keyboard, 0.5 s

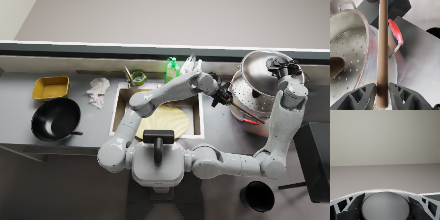R 588 715 658, 19 15 97, 98 0 -19, 50. L 362 880 510, 75 66 -9, -54 51 -67, 13. Camera 1191, 0 89 46, 100 0 0

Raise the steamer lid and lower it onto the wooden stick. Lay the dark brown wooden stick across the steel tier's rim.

R> x42 L> d23 r10 w23 i3 q5 l1 x13
